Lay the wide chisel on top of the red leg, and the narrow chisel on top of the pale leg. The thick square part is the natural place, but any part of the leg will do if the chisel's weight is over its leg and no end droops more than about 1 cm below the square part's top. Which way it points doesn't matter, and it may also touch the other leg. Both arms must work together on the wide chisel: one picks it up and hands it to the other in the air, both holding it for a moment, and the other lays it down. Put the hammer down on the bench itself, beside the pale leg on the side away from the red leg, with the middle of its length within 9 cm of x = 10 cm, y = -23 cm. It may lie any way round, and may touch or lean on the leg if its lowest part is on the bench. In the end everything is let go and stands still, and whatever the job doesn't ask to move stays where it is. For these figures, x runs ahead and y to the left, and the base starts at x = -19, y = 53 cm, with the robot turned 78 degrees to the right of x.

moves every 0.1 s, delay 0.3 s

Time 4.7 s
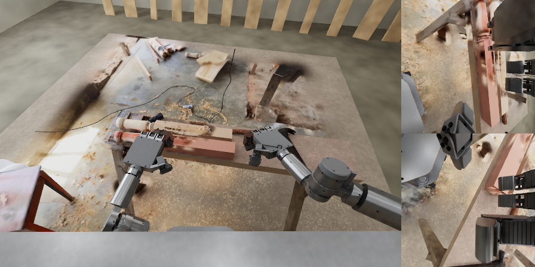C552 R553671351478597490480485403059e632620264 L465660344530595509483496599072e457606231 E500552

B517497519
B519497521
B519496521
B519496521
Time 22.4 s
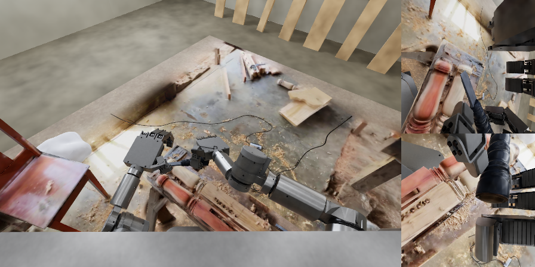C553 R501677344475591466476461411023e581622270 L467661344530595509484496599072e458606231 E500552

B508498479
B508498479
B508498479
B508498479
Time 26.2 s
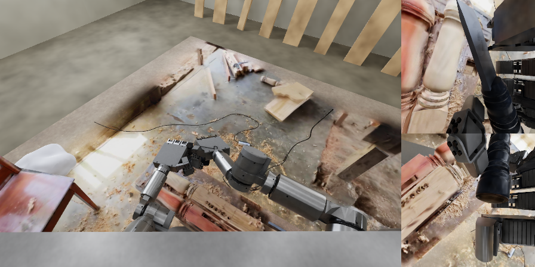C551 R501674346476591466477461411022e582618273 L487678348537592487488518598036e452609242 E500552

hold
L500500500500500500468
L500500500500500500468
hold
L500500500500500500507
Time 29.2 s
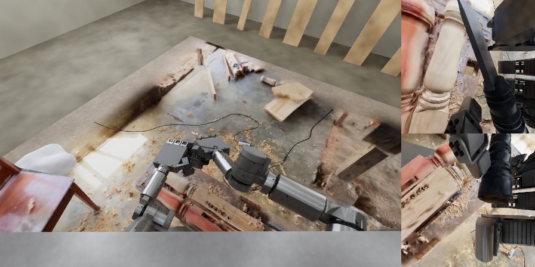C551 R500673346476591466477461411019e582618273 L486678348536592487488519598041e451609241 E500552

L498496501500500500494e494506495
L500499500500500500493e494505497
hold
hold
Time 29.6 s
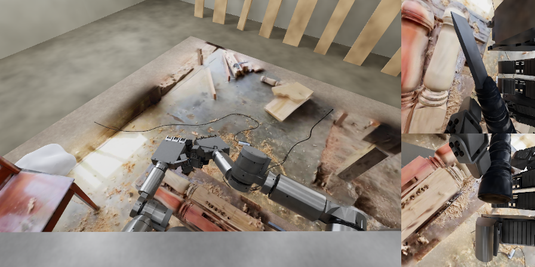C551 R500673345476591466477461411019e582618273 L485675349536592487488518598042e451609240 E500552

hold
hold
hold
L500500500500500500470
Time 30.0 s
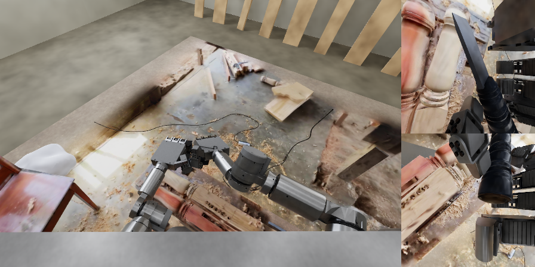C551 R500673345476591466477461411019e582618273 L485675349536592487488518598035e450610239 E500552

L500500500500500500470
L500500500500500500493
L500500500500500500493
L500501500500500500493
hold
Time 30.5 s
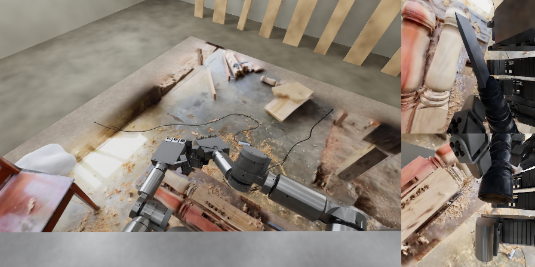C551 R500673345475591466477461411019e582618273 L485675349536592487488519598023e450610239 E500552

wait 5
R500500501499500501540
R500500501499500501540
R500500500500500500526
R500500500500500500512
R500500500500500500506
hold
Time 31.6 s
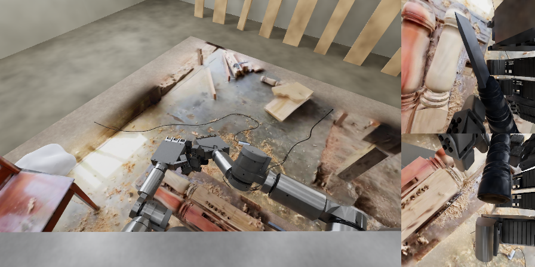C551 R500673346475591466478460411051e582618273 L485675349536592487488519598023e450610239 E500552

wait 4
R507494503
R513488506
R522484506
R529483506
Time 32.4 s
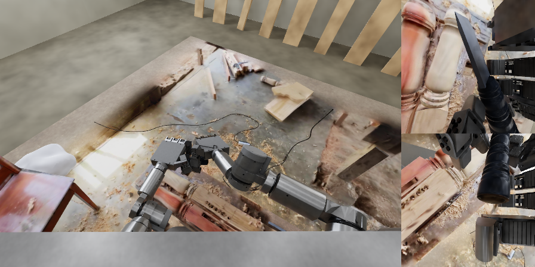C551 R500672346475591466478461411059e583618274 L485675349536592487488519598023e450611239 E500552

R542487500e534509492
R550491493500501500500e541512484 Le493506498
R555501477502505497500 Le492506497
R555507465504507494500
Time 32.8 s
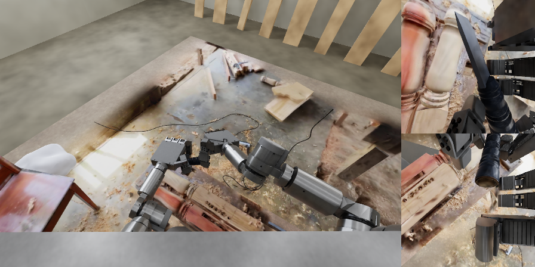C551 R510665348475591467479461410060e593619274 L485675349536592487488519598023e449611239 E500552

R556511456505508493500 L503501490502504500490
R556512453506509492500 L508501481504509500490
R556513450506509492495 L512505468506514501490
R556513450506510492495e519501418 L515505458508518501490
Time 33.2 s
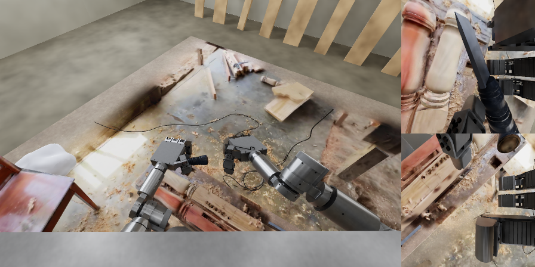C551 R533664338478594473470467411060e608625260 L485675348536592487489518598023e447612237 E500552

R556513451506510492500e515493415 L516506454509520501490
R555513450506509493500 L516506454509521500490
R556513450506509492500 L516506454508520500490
R556512450506509491500 L516506455508520500490
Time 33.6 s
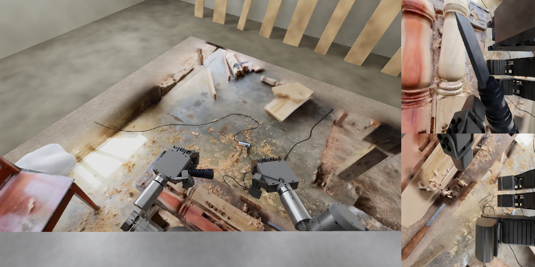C551 R557669318486598484454479414056e619627231 L491676335533594489511508599023e438618230 E500552

R552514454505508492495e514471450 L516506455509520500490
R547517460504506493495e512474465 L514506456509519501490
R539523466503504495500 L512504465506515500490
R532526473502502496500 L508504474505511500490
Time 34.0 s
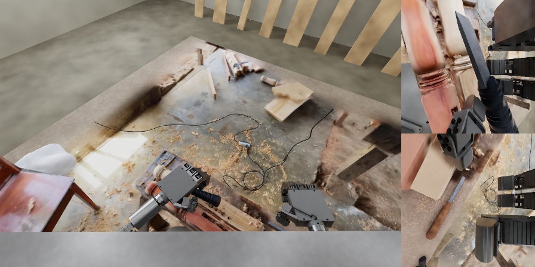C551 R580674298493600495441492420055e627618204 L499678316530595491540496591023e426623227 E500552

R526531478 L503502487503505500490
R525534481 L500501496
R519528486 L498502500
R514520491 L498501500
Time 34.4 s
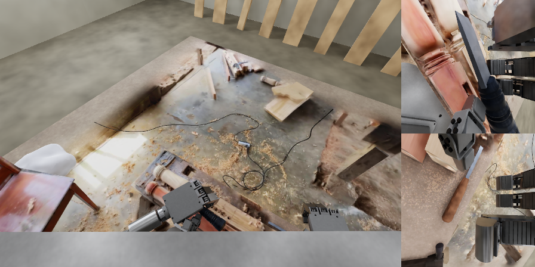C551 R596684285498600499436499423050e632610196 L503680302528596493558489581023e420625227 E500552

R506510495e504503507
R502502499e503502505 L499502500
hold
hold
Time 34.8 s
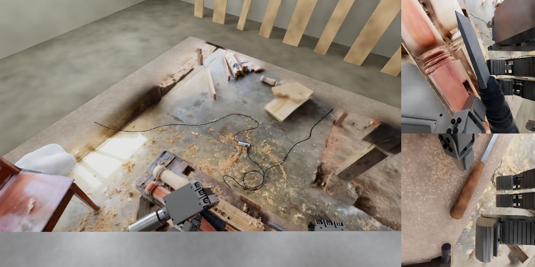C551 R603695279500600499436499423050e634610197 L504680302528596493559488580023e420625227 E500552

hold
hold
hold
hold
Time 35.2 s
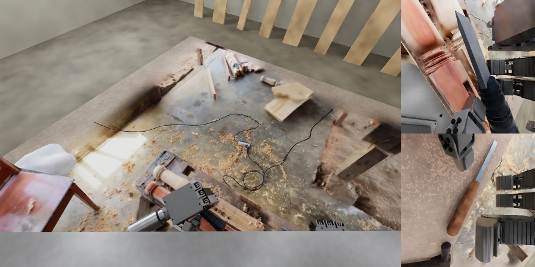C551 R603695279500600499436500423050e635611198 L503680302528596494558488580023e420625227 E500552

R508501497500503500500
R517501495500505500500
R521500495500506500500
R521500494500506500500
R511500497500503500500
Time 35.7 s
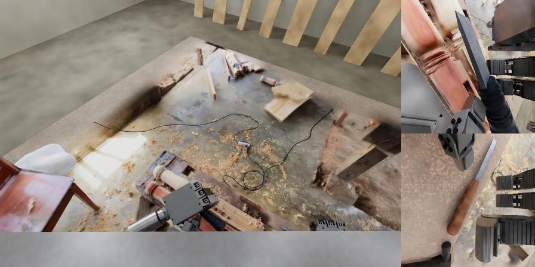C551 R605695279500600500435499424050e635610198 L503680302528596494558488580023e420625227 E500552

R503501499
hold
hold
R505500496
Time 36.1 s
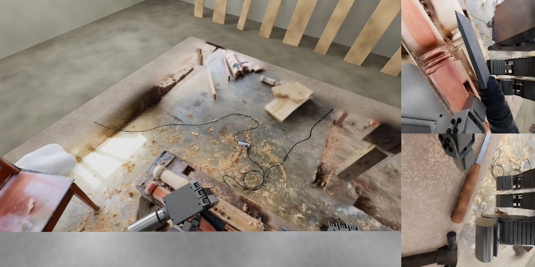C551 R612694277500600500430500429050e636609197 L503680302528596494558488580023e420625227 E500552

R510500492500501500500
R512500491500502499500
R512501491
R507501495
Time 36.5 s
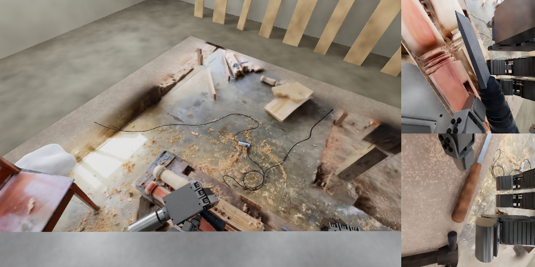C551 R613694276499600500430499429050e637608197 L503680302528596494558488580022e420625227 E500552

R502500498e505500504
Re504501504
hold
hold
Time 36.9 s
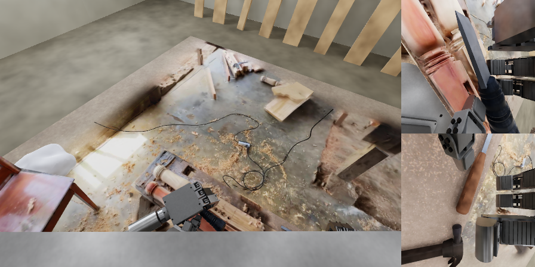C551 R617695273500600500428500430050e638607196 L503680302528596494558488580022e420625227 E500552

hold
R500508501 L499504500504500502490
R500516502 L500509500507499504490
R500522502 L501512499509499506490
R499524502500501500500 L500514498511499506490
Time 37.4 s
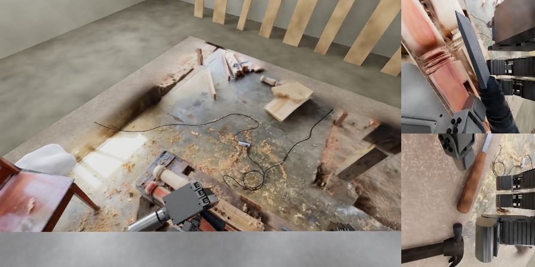C551 R617695273500600500428500430050e638607197 L503680302527596495558487580022e420625227 E500552

R499519502 L500514499511499506490
R500515501 L501514499511499506490
R500513500 L501513499507500503490
R500512500 L501511499503500501490
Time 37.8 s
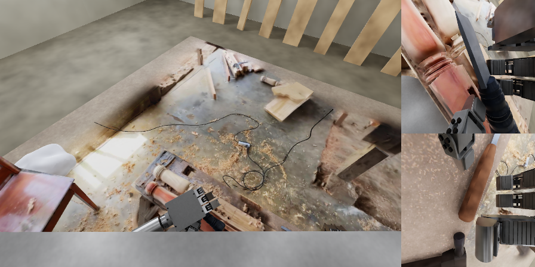C551 R617705274500600499428499430050e634612200 L503686301517598512559480578023e422624228 E500552

R500510501 L500510500
R500509501 L500510500500500500495
R500505500500500500485 L500505500500500500517
R500503499499500500486 L500499500500500500518
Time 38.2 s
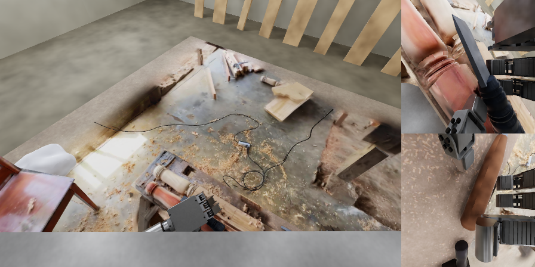C551 R617709273500600499428499430050e631615202 L503690302515597520559475577021e424624231 E500552

R500502499499500500476 L500497500500500500533
R500500500500500500477 L500497500500500500517
R500500500500500500492 L500499500500500501507
R500500500500500500492
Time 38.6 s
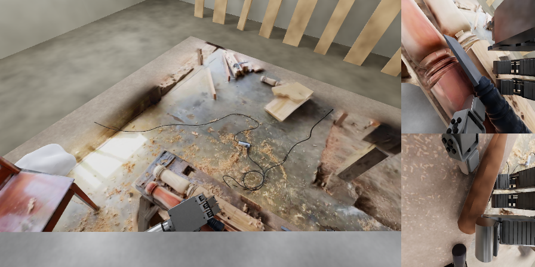C551 R617711275500600500428500431029e630616204 L503691302514597520559476577033e425624233 E500552

R500500500500500500492
hold
hold
hold
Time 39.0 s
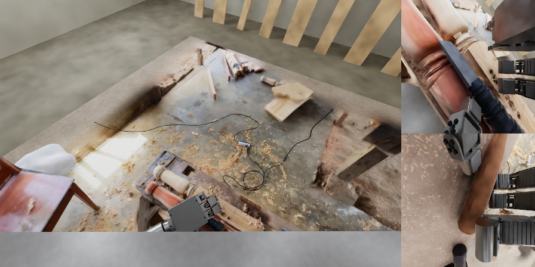C551 R617711274500600500428500431026e630616204 L503690302514597520559476577043e425624231 E500552

R500490500 L500490500
R500480500 L500480500
R500467500 L491474502498498500506
R500457500 L483470505496495500506
R493456501501500501490 L465473513491489501505
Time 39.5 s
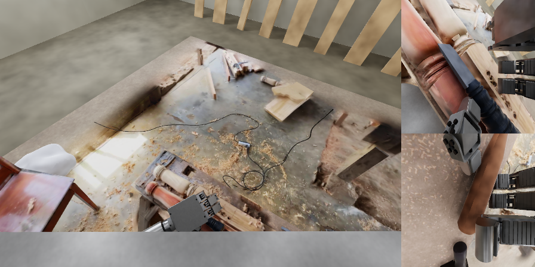C551 R617708274500600499428499431026e632614202 L504687302514597520559476577044e424624228 E500552

R485460502 L450477519487484501500
R469474505503499500490 L443478522487482501505
R456487508504499500490e479516501 L444479521486483501505
R450493508504499500490e471521504 L448480520486484501505
